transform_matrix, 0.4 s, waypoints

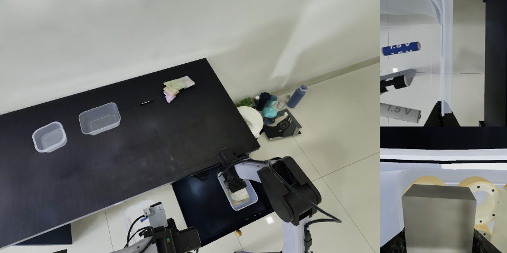R 312 -191 -108, 5 -11 -99, -93 -36 -1, 44. L 129 112 27, 37 17 -91, 35 -93 -3, 2. Camera 77 14 832, 49 -2 -87, -3 -100 1
right matrix: 0.359 -0.932 0.054 0.312 -0.925 -0.363 -0.115 -0.191 0.126 -0.008 -0.992 -0.108; gripper: 0.044
left matrix: 0.860 0.353 0.368 0.129 0.310 -0.935 0.172 0.112 0.405 -0.034 -0.914 0.027; gripper: 0.002

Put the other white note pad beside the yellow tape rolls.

right matrix: 0.369 -0.928 0.054 0.311 -0.921 -0.373 -0.115 -0.194 0.127 -0.007 -0.992 -0.088; gripper: 0.054
left matrix: 0.860 0.353 0.368 0.129 0.310 -0.935 0.173 0.112 0.405 -0.035 -0.914 0.026; gripper: 0.000
